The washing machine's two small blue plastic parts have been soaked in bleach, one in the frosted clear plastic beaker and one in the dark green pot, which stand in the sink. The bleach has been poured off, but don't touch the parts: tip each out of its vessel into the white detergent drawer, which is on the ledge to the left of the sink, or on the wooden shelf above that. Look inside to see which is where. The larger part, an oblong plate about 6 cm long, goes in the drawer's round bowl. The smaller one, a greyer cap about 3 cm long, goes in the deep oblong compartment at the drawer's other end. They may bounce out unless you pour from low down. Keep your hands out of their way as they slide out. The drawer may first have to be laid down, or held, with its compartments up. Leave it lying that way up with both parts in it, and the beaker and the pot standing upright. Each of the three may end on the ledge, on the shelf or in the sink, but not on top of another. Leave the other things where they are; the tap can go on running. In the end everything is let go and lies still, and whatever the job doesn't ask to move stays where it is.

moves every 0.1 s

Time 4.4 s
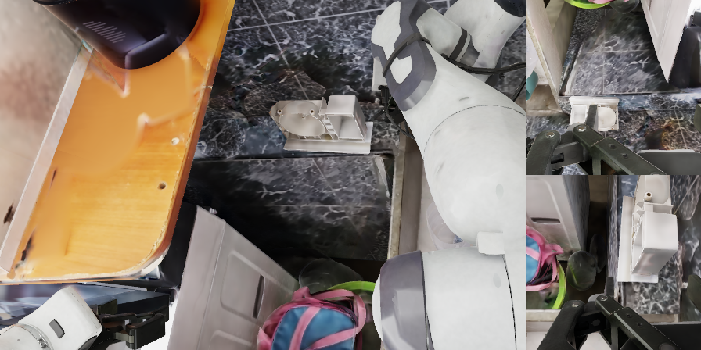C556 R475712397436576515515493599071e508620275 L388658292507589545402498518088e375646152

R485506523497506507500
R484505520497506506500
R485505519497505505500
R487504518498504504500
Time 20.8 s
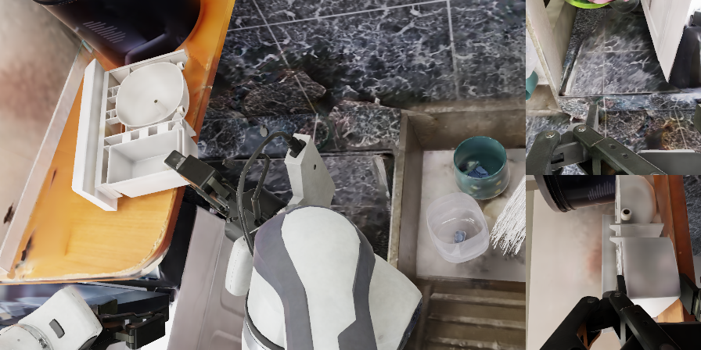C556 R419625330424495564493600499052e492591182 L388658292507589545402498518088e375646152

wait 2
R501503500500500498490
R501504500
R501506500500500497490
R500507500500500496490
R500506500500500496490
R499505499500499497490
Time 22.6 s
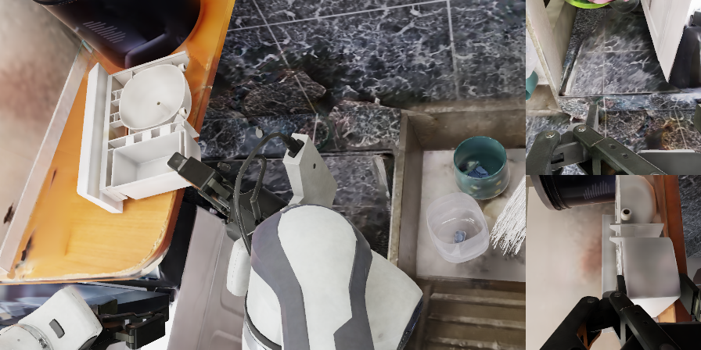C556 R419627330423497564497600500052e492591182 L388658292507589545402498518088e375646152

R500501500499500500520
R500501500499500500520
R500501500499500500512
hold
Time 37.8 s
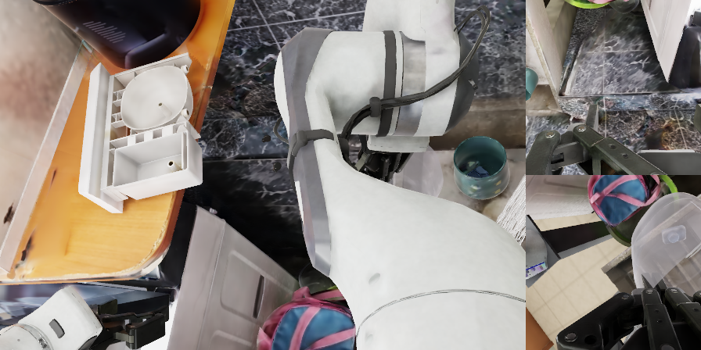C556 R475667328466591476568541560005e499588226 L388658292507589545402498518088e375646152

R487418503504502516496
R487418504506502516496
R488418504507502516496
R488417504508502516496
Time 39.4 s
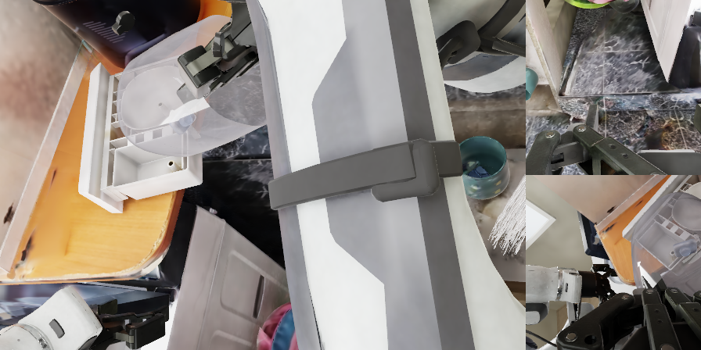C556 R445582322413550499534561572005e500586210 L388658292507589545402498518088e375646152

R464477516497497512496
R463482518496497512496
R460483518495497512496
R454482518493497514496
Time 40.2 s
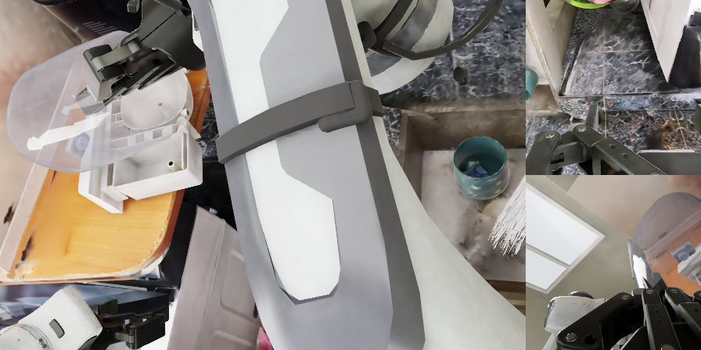C556 R422574321405528486513575565005e498586216 L388658292507589545402498518088e375646152

R462492516493497511496
R461495516492496511496
R460495515492496512496
R462495515492496512496
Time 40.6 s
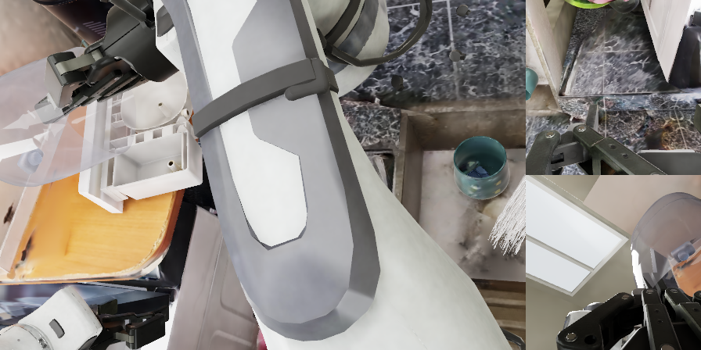C556 R411574320404518478502581559005e497587220 L388658292507589545402498518088e375646152

R463497515492497511496
R467498515493497510496
R471498515494498509496
R478497515495499507496
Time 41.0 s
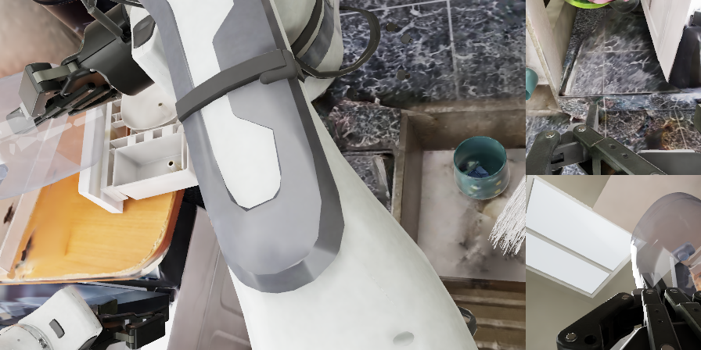C556 R401575320404509473493584553005e495588224 L388658292507589545402498518088e375646152

R483500515496500506496
R487501515497500506496
R490502515497501505496
R490503515498501505496
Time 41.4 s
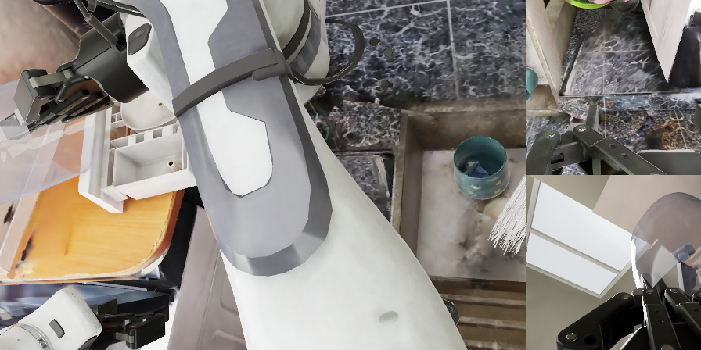C556 R398576320404506471490586550005e494588225 L388658292507589545402498518088e375646152

R490504515499501505496
R490504515499501505496
R490503515500501505496
R492501515500501505496
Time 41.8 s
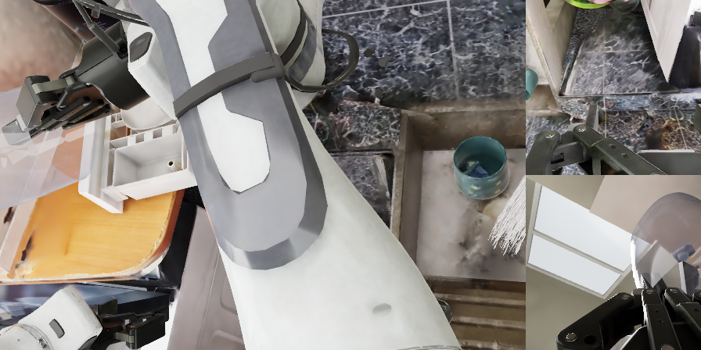C556 R397578320405505470489587548005e494588225 L388658292507589545402498518088e375646152

R494499515501501505496
R495498516502501505496
R496497516502501504496
R496497515502501504496
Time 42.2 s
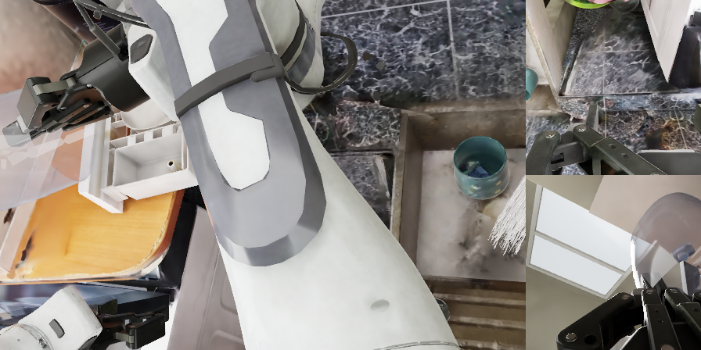C556 R396579320405504470489588547005e494588226 L388658292507589545402498518088e375646152

R496497515502501504496
R496497514502501504496
R497497511502501503496
R498497507
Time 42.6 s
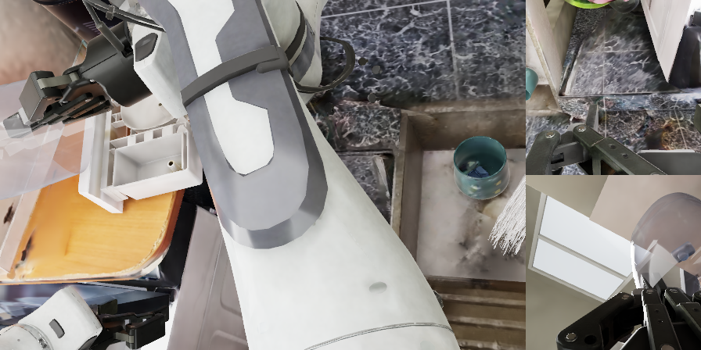C556 R395579323404501471486587548005e494588228 L388658292507589545402498518088e375646152

R499497503
R500497501
R501498499
hold
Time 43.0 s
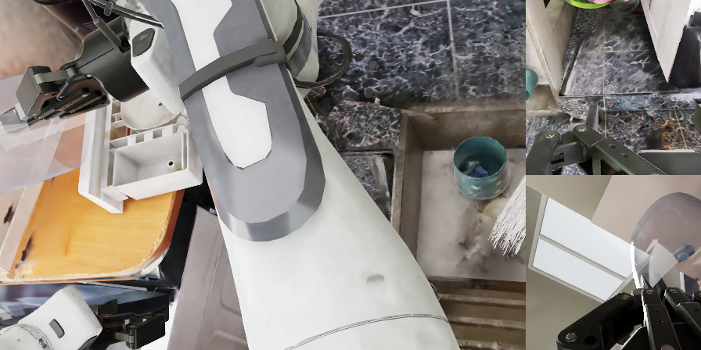C556 R395578324404500471486586549005e493589229 L388658292507589545402498518088e375646152

hold
hold
hold
hold
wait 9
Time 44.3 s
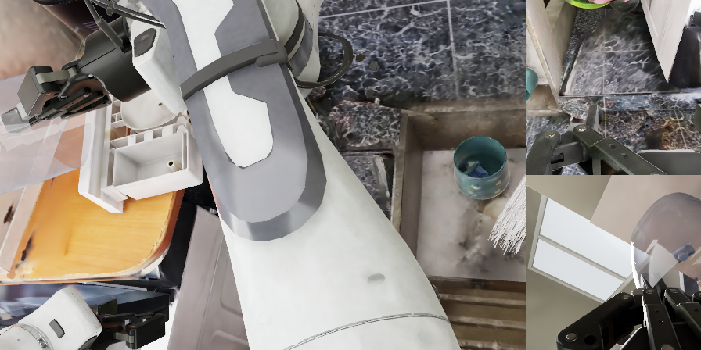C556 R395578324404500472486586549005e493589229 L388658292507589545402498518088e375646152

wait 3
R504501500501500504496
R508503501501500509496
R511505502502500514496
R514507501502500517496
R516511500502500518496
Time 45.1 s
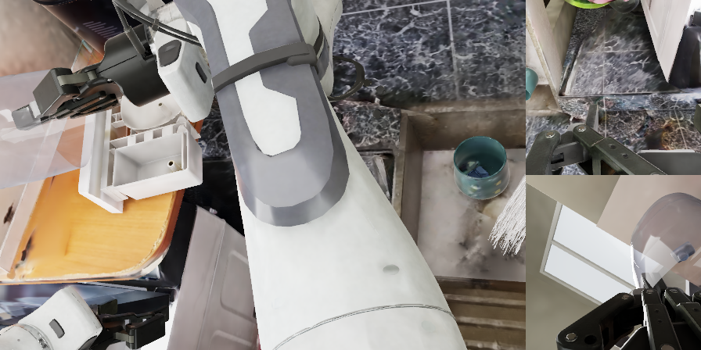C556 R397580325404489472477584549005e494589229 L388658292507589545402498518088e375646152

R517513498501500519496
R518514497501500519496
R518515497501500519496
R518515497501500519496
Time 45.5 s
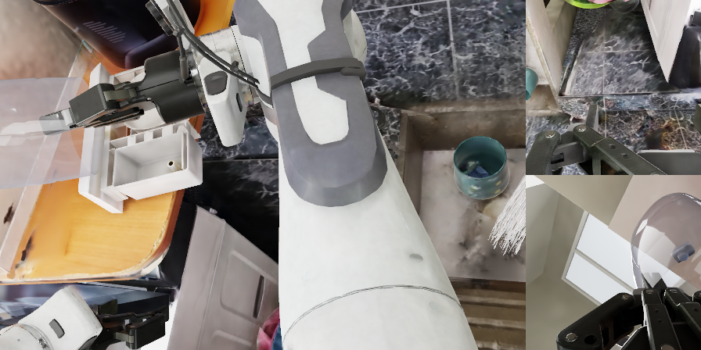C556 R402585325408473473463579548005e494589229 L388658292507589545402498518088e375646152

R518514498501500519496
R518510500501499519496
R517507502501499519496
R517507504501499519496
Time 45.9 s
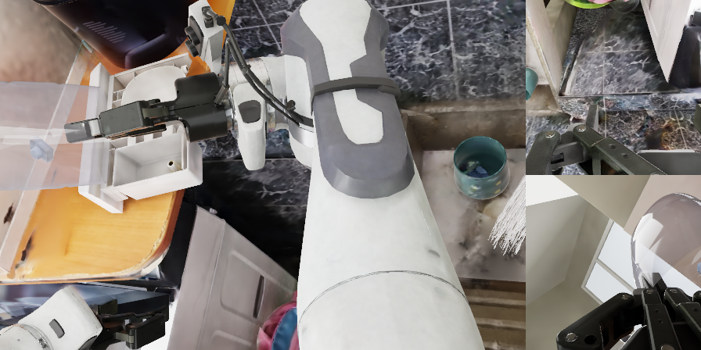C556 R406588324413458474450573547005e495589230 L388658292507589545402498518088e375646152

R516509505501500519496
R512508505501500515496
R511508504501500514496
R510506504501499513496
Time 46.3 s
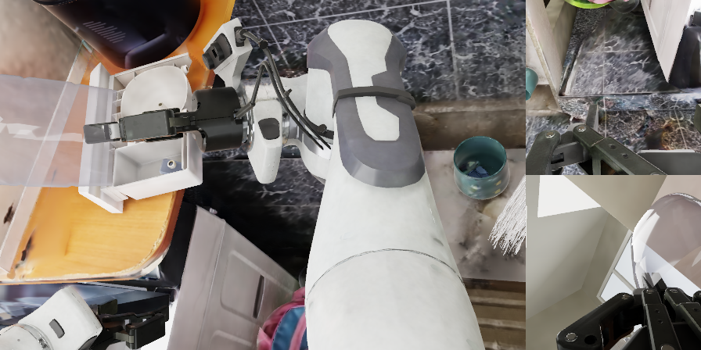C556 R409591325419447475442567546005e494590233 L388658292507589545402498518088e375646152

R510505503502499512496
R508504504502500510496
R509502504502500511496
R510500504501500512496
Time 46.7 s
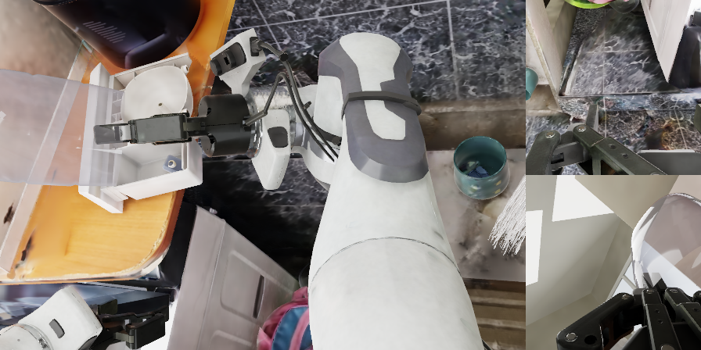C556 R412592325424440475436561546005e494591236 L388658292507589545402498518088e375646152

R511499503501500513496
R509500504501500511496
R505501503502500508496
R503501503502499506496
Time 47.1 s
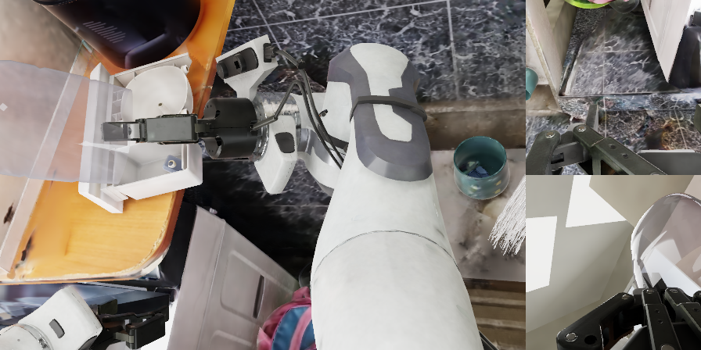C556 R414592325429434475432557546005e494591237 L388658292507589545402498518088e375646152

R501500503502499504496
R501499503502500504496
R500499503502500504496
R500499503502500503496
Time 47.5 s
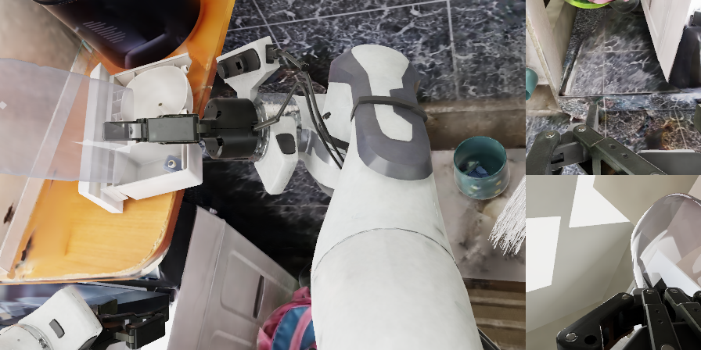C556 R415592325430433475430555546005e494592238 L388658292507589545402498518088e375646152

R499500503
R498500503
R498499502
R498498501
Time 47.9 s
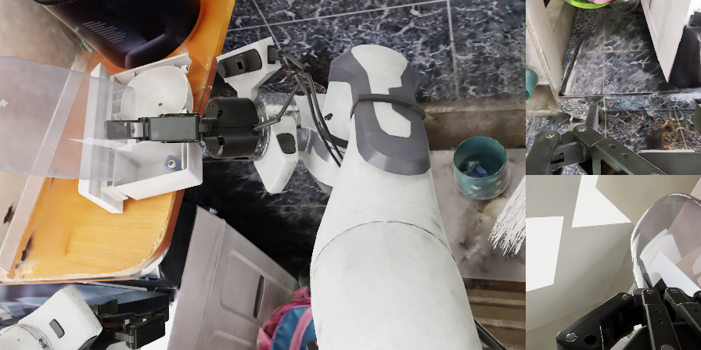C556 R415592326431432474430553547005e494592240 L388658292507589545402498518088e375646152

R498498500
hold
hold
hold
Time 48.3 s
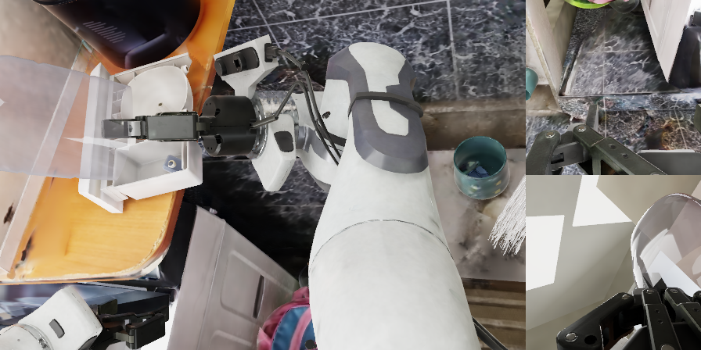C556 R414592326432432474429553547005e494592240 L388658292507589545402498518088e375646152

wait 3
R506488501
R512474501
R524471492502499496496
R533472482504498492496
R535477476505497490496
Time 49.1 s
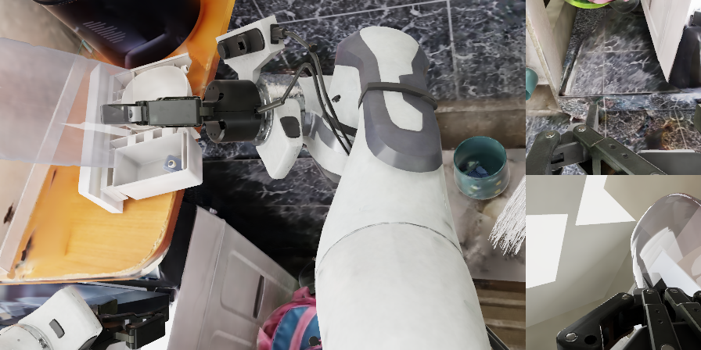C556 R420585326431433472430552549005e495591238 L388658292507589545402498518088e375646152

R537493468506497486496
R536506464507497483496
R536515461507497482496
R528514468505497486496
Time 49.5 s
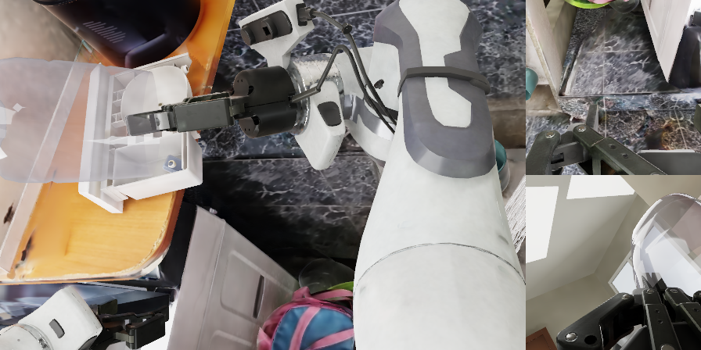C556 R430585319424446464436556552005e498589232 L388658292507589545402498518088e375646152

R527518468505498486496
R527523466506498485496
R530528464507498484496
R534530464508498483496
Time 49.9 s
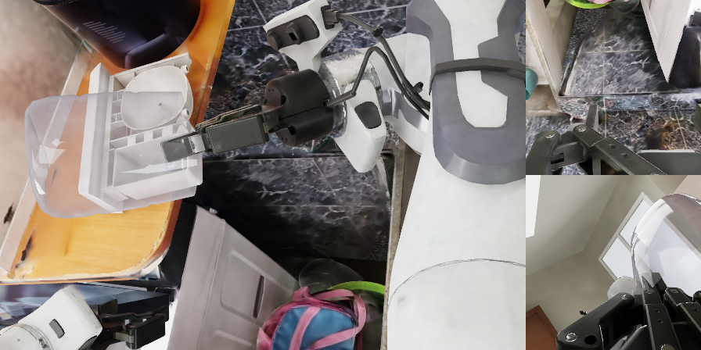C556 R438591312419459458442560554005e500589229 L388658292507589545402498518088e375646152

R535532465509498482496
R532532467509498483496
R531534470509498482496
R530536472509497482496
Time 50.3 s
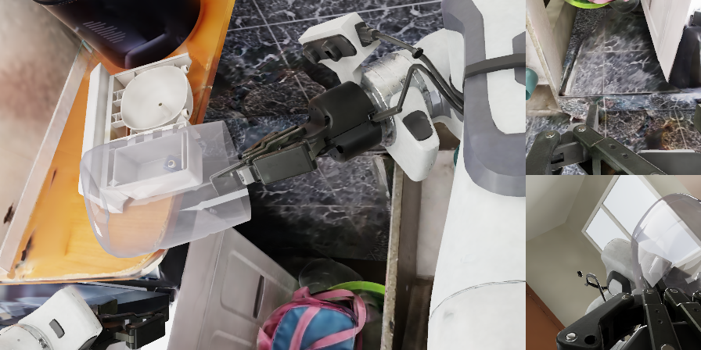C556 R447601305415477454451564559005e502588226 L388658292507589545402498518088e375646152

R529535475509497482496
R529537477509497481496
R529538479509497481496
R528538480508497481496
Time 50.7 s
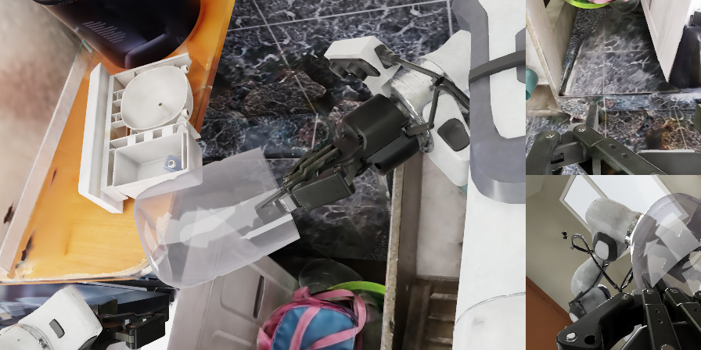C556 R455613301414495450460567563005e503588225 L388658292507589545402498518088e375646152

R528539483508497481496
R527541485508497481496
R526543487508497481496
R526545490508498480496
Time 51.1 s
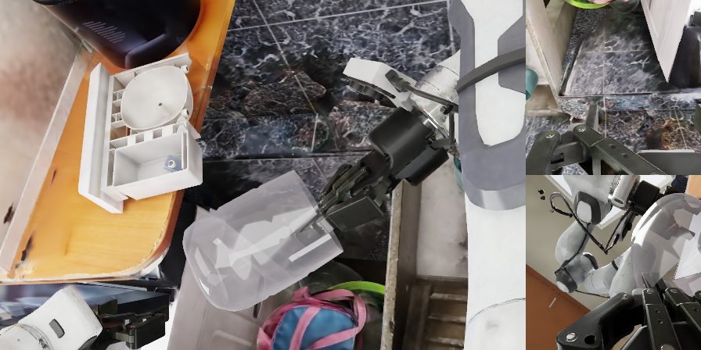C556 R462625298417513446468568566005e503588225 L388658292507589545402498518088e375646152

R526546492507498480496
R526547493507498480496
R525547494507497480496
R525548494507497480496
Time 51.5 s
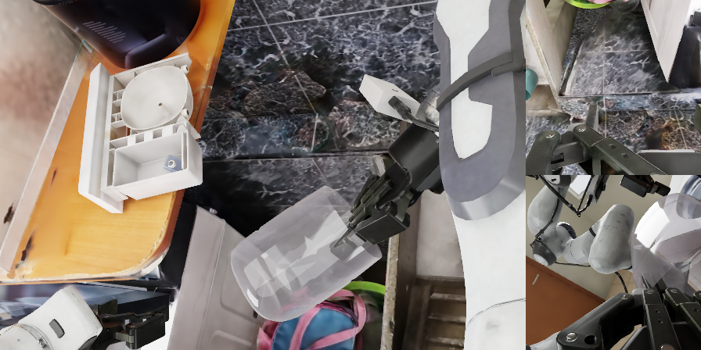C556 R468638297422531446479569569005e503588225 L388658292507589545402498518088e375646152

R523548495507497481496
R517536494505497485496
R517538494505497486496
R518542495505496485496
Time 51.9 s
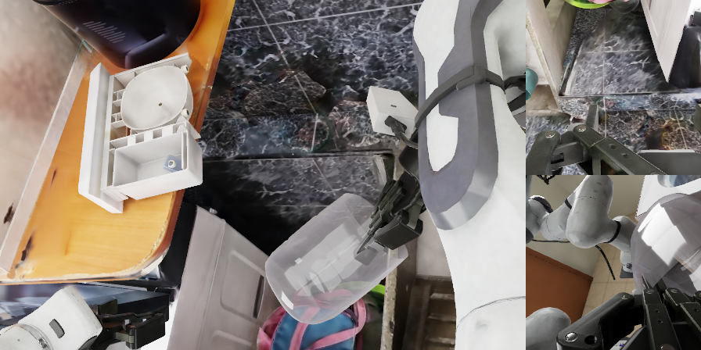C556 R473649298429545446487567573005e503588225 L388658292507589545402498518088e375646152

R520550496506496483496
R517541495505496486496
R517542496505496487496
R518544497506495486496
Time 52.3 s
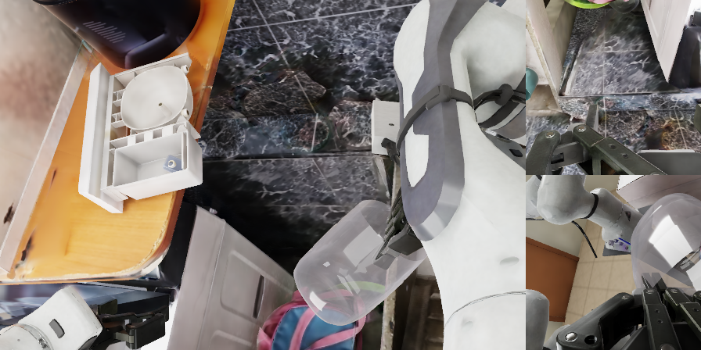C556 R477660300437557447494564576005e502588225 L388658292507589545402498518088e375646152

R521549499507494484496
R517541497505494487496
R517541499505494487496
R518544501506493487496
